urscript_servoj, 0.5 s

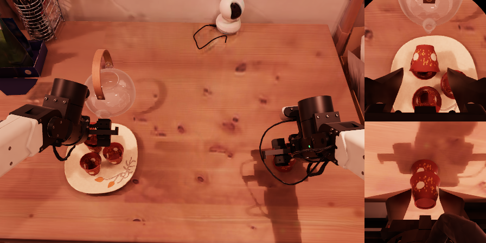R joints 7 99 61 -26 0 0, 392 -257 61, 41 6 -91, -12 99 1, 43. L joints -14 100 69 -29 -6 -11, 422 219 101, 49 -1 -87, -3 -100 0, 62. Camera -12 -10 769, 58 1 -82, 0 -100 -1
servoj([0.1255, 1.7286, 1.0592, -0.4589, 0.0061, -0.0011]) # right
rq_move(131) # right
servoj([-0.2420, 1.7447, 1.2114, -0.5070, -0.1048, -0.1849]) # left
rq_move(75) # left

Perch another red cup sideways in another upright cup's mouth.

servoj([0.1959, 1.7290, 1.2351, -0.7271, -0.1711, 0.0545]) # right
rq_move(166) # right
servoj([-0.3388, 1.5289, 0.9985, -0.3594, -0.0026, -0.1278]) # left
rq_move(77) # left
